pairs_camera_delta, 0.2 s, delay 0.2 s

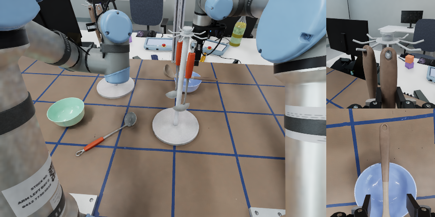R 164 -234 820, 1 70 71, -15 70 -69, 52. L -241 -339 669, -41 -43 81, 91 -29 30, 21. Camera 598, 2 -70 -71

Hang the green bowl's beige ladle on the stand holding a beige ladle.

R: position x=+0 y=+0 z=+0 rotation rx=-0.1 ry=+0.1 rz=+0.0 grip=+1 | L: position x=-24 y=+3 z=-6 rotation rx=-0.4 ry=+16.1 rz=+16.3 grip=-21
